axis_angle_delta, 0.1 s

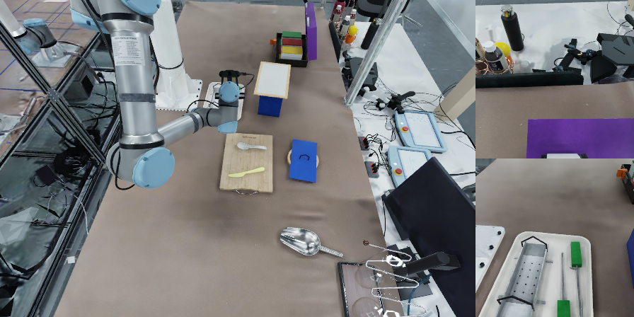R 323 -197 176, -7 70 -71, 100 9 -1, 45. L 734 603 296, 56 -2 -83, -4 -100 0, 35. Camera 419 -1121 994, -3 57 -82, 100 7 1

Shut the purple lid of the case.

right position: 0.0 0.0 0.0; gripper: 4.5
left position: -2.2 0.0 -0.4; rotation: -0.05 -1.00 -0.07 5.5; gripper: 0.0
